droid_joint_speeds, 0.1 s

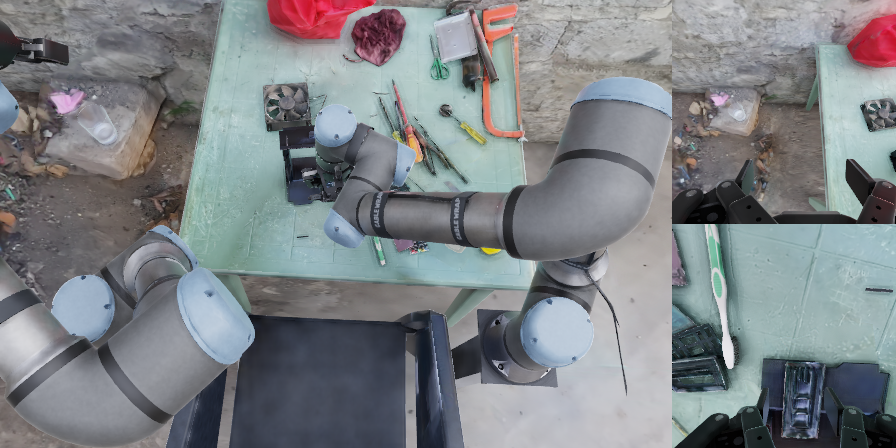R joints -24 -108 -115 -44 85 234, 356 -7 54, 10 1 -100, -21 98 -1, 56. L joints -44 -52 -110 -85 69 41, 375 490 444, 51 1 -86, 2 -100 -1, 87. Camera -161 -26 1108, 37 1 -93, 5 -100 1

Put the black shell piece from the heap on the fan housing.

[-0.25, 0.18, -0.19, -0.01, 0.20, -1.39, 0.25, 0.00, 0.00, 0.00, 0.00, 0.00, 0.00, 0.00]
